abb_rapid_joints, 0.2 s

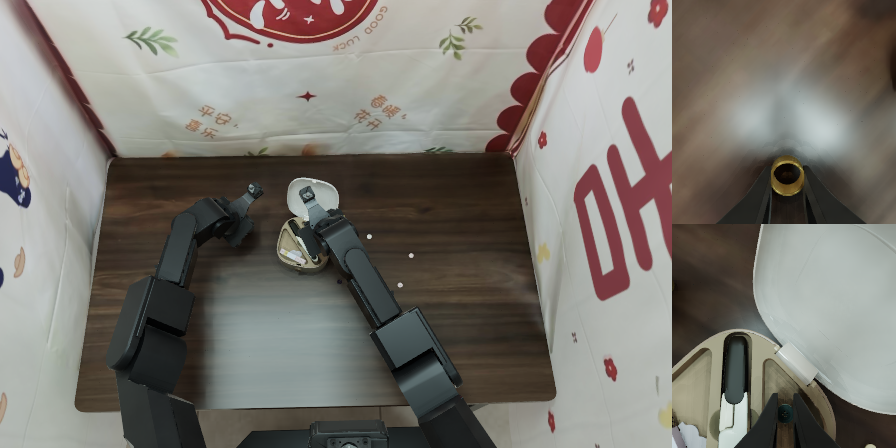R joints -37 -7 29 -64 -12 1 65, 573 52 63, 50 29 -82, 51 -86 0, 9. L joints 51 -22 -41 43 37 -39 -55, 598 211 18, 28 -30 -91, -74 -68 0, 18. Camera 56 24 1254, 40 -2 -91, -2 -100 1
T_ROB_R: MoveAbsJ [-37.2,-7.0,28.9,-64.1,-12.3,0.7,64.7], vmax, fine, tool0;
T_ROB_R: g_MoveTo 9.2;
T_ROB_L: MoveAbsJ [50.7,-22.0,-41.2,43.0,37.1,-39.0,-55.1], vmax, fine, tool0;
T_ROB_L: g_MoveTo 18.4;

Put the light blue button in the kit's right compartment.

T_ROB_R: MoveAbsJ [-37.9,-7.5,29.2,-62.0,-11.9,0.3,63.6], vmax, fine, tool0;
T_ROB_R: g_MoveTo 3.7;
T_ROB_L: MoveAbsJ [50.9,-21.6,-41.4,41.8,36.6,-39.6,-54.4], vmax, fine, tool0;
T_ROB_L: g_MoveTo 11.9;
